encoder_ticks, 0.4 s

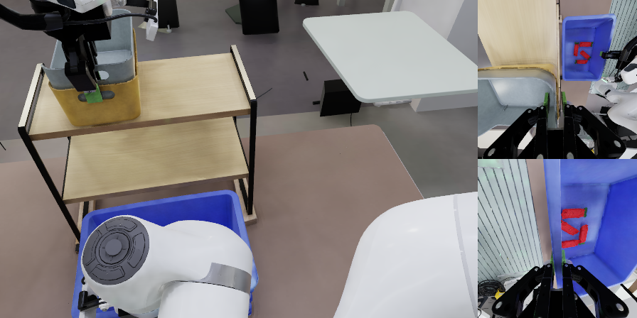R joints 23 -9 46 -128 -10 125 -17, 217 66 138, 24 0 -97, 97 4 24, 15. L joints -31 -1 0 -76 3 79 57, 464 139 439, 8 0 -100, -100 -4 -8, 29. Camera -69 -11 806, 68 -11 -73, -16 -99 0
2313,1946,2574,593,1936,3465,1858,15,1698,2038,2044,1186,2083,2945,2700,29

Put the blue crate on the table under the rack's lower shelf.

2301,1957,2570,602,1925,3468,1848,0,1697,2061,2044,1251,2084,2903,2701,30
